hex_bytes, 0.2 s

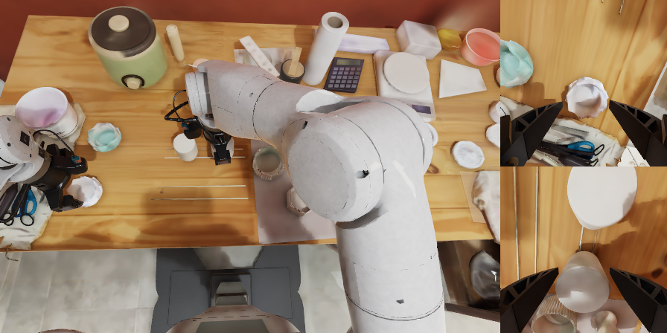R -32 666 302, 0 100 1, -19 -1 98, 83. L -389 659 174, 0 100 1, 28 1 -96, 88. Camera 721, 6 94 34, 100 -7 0

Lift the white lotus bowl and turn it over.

80080080080080080012280180C8DA800800800058
